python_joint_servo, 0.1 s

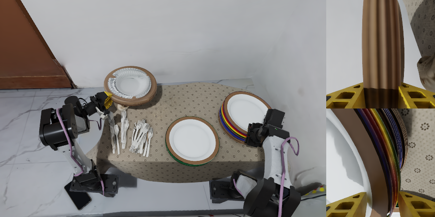R joints -21 60 43 -48 -8 83, 229 -375 125, 42 -2 -91, -88 21 -42, 32. L joints 20 104 30 63 66 99, 381 288 138, 69 -72 -8, -7 4 -100, 29. Camera -159 19 965, 51 1 -86, 5 -100 2
right.servo_j([-0.372, 1.050, 0.743, -0.846, -0.136, 1.441])
right.gripper.move(0.032)
left.servo_j([0.344, 1.819, 0.529, 1.094, 1.145, 1.731])
left.gripper.move(0.029)

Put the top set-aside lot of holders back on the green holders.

right.servo_j([-0.376, 1.027, 0.779, -0.821, -0.144, 1.441])
right.gripper.move(0.000)
left.gripper.move(0.000)
